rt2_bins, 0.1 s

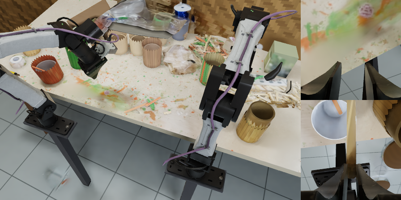R 269 -353 239, 19 -11 -98, -10 -99 9, 10. L 215 196 140, 37 -16 -92, -61 -79 -11, 28. Camera -362 -270 852, 58 21 -79, 34 -94 0

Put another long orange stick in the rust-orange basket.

0 126 120 131 127 127 128 255 128 118 126 123 124 128 173
